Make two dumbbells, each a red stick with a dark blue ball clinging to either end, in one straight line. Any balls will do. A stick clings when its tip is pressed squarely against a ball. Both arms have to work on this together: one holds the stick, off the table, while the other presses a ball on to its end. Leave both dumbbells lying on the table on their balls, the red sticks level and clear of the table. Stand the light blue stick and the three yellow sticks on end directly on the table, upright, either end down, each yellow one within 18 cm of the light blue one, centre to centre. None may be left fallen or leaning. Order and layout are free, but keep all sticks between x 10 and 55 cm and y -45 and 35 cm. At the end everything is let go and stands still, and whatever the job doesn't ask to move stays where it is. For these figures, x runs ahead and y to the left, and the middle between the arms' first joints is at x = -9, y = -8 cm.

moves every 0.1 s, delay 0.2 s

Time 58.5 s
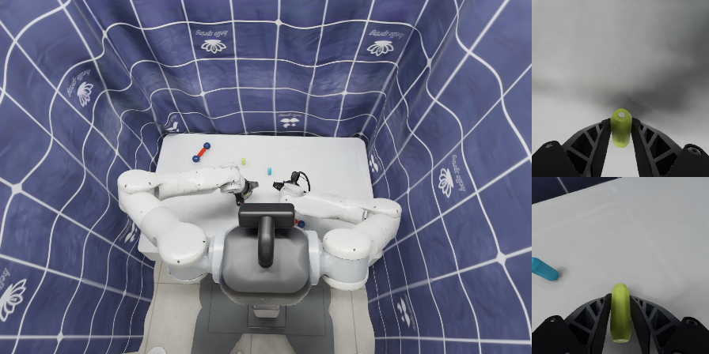C562 R522801398506582558593516467018e590733336 L474803393517597519403519487018e399708348

R484497493475517520490 L499498504473479485490
R484498492476517519490 L500498504473480485490
R485500491475517519490 L499499503473480485490
R484502491475517520490e495502503 L499500504473480486490
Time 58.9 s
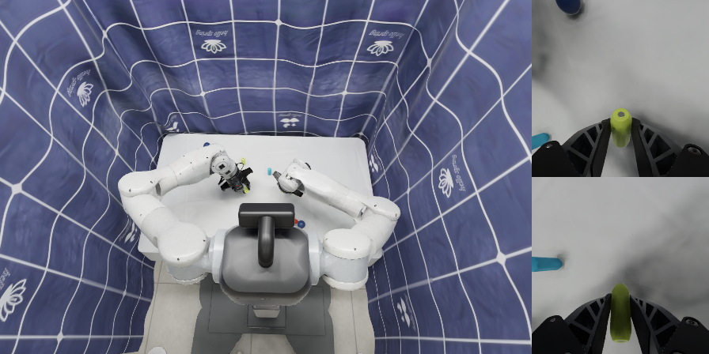C562 R515800394490597523575523438018e588734337 L475801393539591487418527449018e400711348

R485503491475517519490e494504501 L499501503472480486490
R487502494476517518490 L500501503473480486490e518526501
R485504493476516518490 L499502502474481487490e519527500
R490506492482511513490 L500502501481486490490
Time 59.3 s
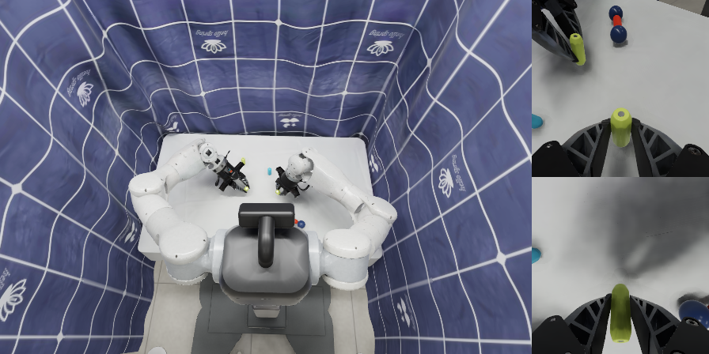C562 R509800390464593493550513415018e585736337 L475800393564570468443515419018e406718350

R493504495489507508490e488516492 L500502501489492494490
R496501497495503504490e491513493 L501500501495496497490
R495502496
R498501498
